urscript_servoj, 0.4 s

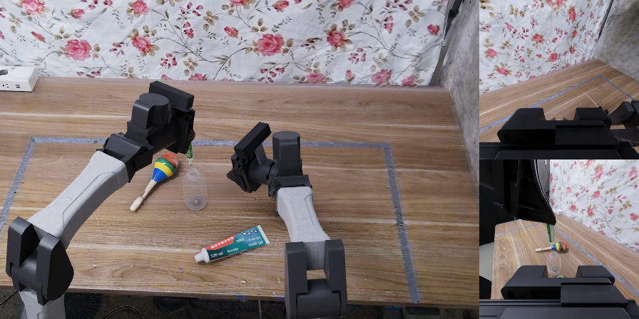R joints 6 94 70 -6 -45 -23, 431 -100 183, 54 76 -36, 82 -58 0, 13. L joints -27 105 103 -23 0 0, 477 3 266, 80 -41 -43, -46 -89 -1, 15. Camera -330 -138 1166, 63 2 -77, 3 -100 0
servoj([0.1034, 1.6408, 1.2138, -0.1095, -0.7773, -0.3978]) # right
rq_move(209) # right
servoj([-0.4764, 1.8397, 1.7934, -0.4018, -0.0067, 0.0043]) # left
rq_move(204) # left

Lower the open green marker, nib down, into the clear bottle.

servoj([0.1031, 1.6386, 1.2079, -0.1135, -0.7801, -0.4013]) # right
rq_move(255) # right
servoj([-0.4794, 1.8521, 1.7898, -0.4040, -0.0142, 0.0037]) # left
rq_move(255) # left
